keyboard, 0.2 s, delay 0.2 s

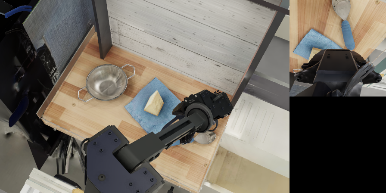R 68 786 282, -41 91 11, -13 6 -99, 42. Camera 853, 0 92 40, 100 0 0

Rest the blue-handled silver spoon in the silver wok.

> f8 s7 k2 q4 l8 x5
